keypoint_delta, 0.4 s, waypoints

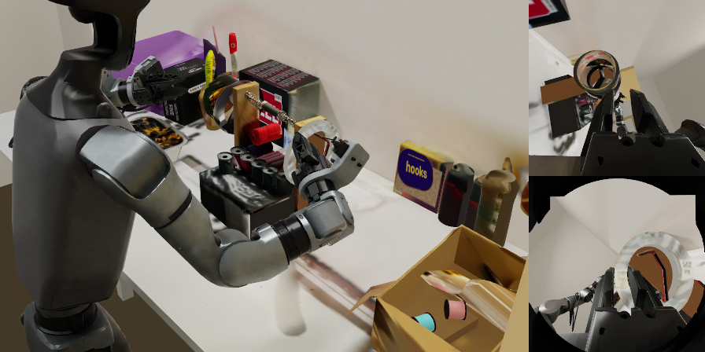R 63 494 894, -22 -30 93, 53 76 37, 19. L -168 501 1142, 95 -22 -20, -26 -94 -20, 21. Camera 708, 0 53 85, 100 0 0

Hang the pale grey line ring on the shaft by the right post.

R497505510513512507493484494 L500500500499496499501505501
